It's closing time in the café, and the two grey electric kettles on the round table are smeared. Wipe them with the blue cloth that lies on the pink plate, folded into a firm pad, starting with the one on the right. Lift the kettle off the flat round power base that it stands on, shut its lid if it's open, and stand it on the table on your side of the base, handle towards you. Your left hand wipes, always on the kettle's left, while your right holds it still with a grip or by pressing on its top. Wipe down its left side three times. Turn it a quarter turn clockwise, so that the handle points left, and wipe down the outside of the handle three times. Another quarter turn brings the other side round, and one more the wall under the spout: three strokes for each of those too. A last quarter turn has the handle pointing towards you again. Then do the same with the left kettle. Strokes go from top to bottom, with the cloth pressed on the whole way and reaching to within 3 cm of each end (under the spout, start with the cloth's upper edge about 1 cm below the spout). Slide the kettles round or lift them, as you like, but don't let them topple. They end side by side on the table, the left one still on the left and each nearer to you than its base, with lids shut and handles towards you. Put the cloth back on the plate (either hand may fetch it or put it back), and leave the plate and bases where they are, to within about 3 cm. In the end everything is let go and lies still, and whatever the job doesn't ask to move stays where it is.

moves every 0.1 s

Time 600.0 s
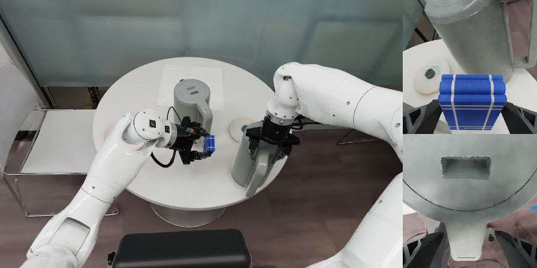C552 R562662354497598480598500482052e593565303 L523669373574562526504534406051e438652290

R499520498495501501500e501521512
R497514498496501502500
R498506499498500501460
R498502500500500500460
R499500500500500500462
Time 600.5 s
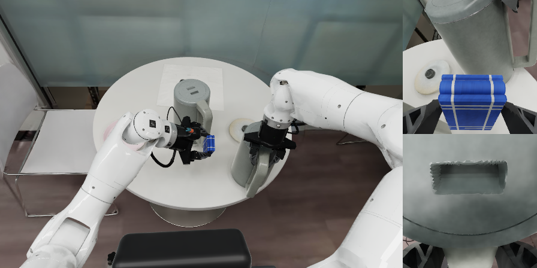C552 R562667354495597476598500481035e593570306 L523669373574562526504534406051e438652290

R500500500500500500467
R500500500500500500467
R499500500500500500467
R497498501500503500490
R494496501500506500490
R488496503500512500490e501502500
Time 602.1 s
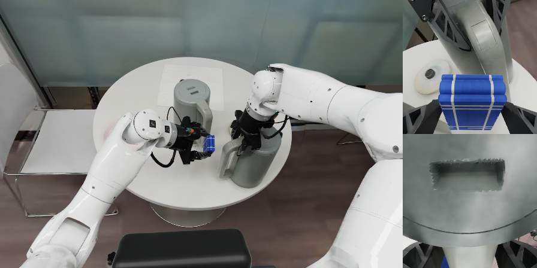C552 R541666370477597494525499403035e587570310 L523669373574562526504534406051e438652290

R490500520501524501490
R492501515500516501490
R494501510500509501490
R496500505501504501490
R498500502
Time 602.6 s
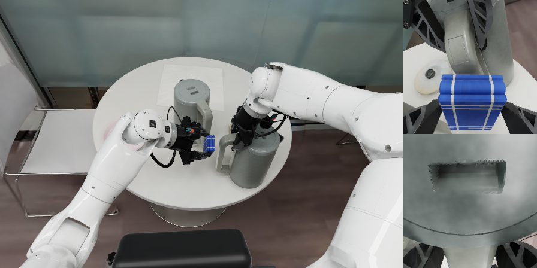C552 R538667375476597498504499400035e586572311 L523669373574562526504534406051e438652290

hold
hold
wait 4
L511501502500501500490
L522501505500502500490
L521501503
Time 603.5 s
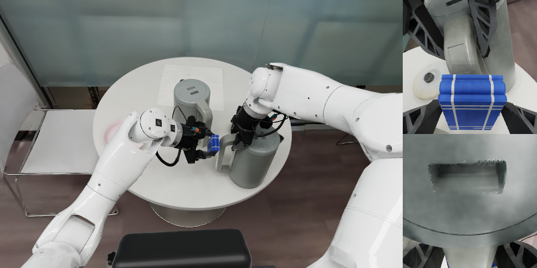C552 R538667375476597499504500400035e586572311 L528669374575562525503534406051e441652291

L512500501
L506504501
R499500502 L505508500
R498500501 L504519498499501498490
R498500501 L503529497499501497490
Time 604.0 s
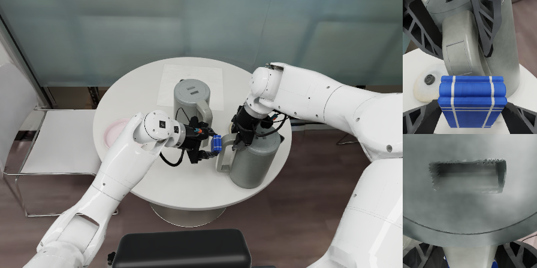C552 R539667375476597499503500400035e586572311 L530673376575561526503536407051e443652291

R497501500 L503537495498501496490
R497501500 L501538497499500496490
R497500500 L503539497499500496490
R497500500 L505540497498500496490
R498500500 L506537497498500496490
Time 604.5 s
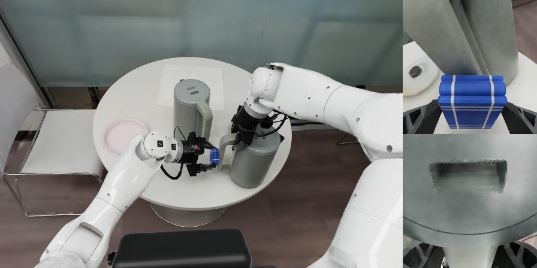C552 R539667376476597499503500400035e586572311 L530692376579556526505535407051e444656287

R498500500 L507535497499500496490
L505526496499500497490
L504520495
L496501497
L488487497499501501490
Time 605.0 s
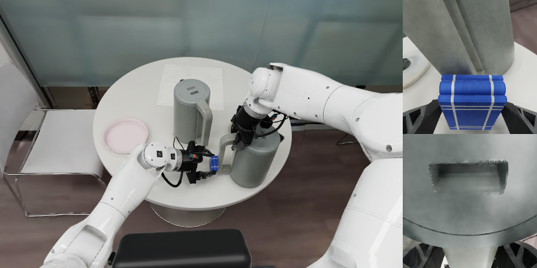C552 R538667376476597500504500400035e586572311 L530699374581554525506534406051e446657286

L488463499500500503490
L493449501500500505490
L501439502502501506490
L502440503502501506490
L507454501502501504490e505490515
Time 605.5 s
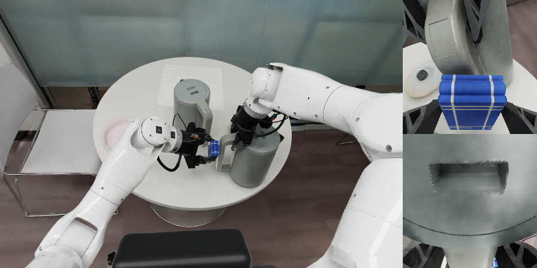C552 R538667376476597500504500400035e586572311 L528675374575561524503533406051e442653290

L509469502501500503490e508492512
L509489500
L506501500
L505517498501501497490
L504528497500501496490
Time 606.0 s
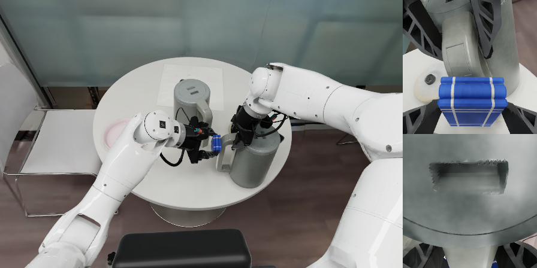C552 R539667376476597500503500400035e586572311 L530674376575560526504536407051e443653291

L503538495498501496490
L501538497499501496490
L501539497498500496490
L502539497498499496490
L505536498499500496490
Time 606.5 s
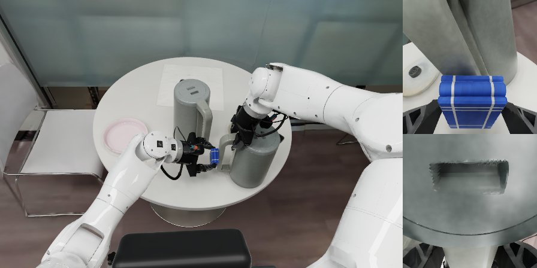C552 R538667376476597499504500400035e586572311 L530692375579555525505535407051e445657286

L506535498499500496490
L505526498499500497490
L504520496
L497500497
L489486496499501501490
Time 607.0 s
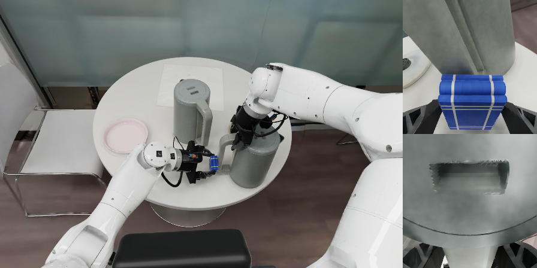C552 R538667375476597499504500400035e586572311 L530699374581553524506534406051e446657285

L488463499500500503490
L492450501500500505490
L502440501502501506490
L505440502502500506490
L509454501501501504490e506490515
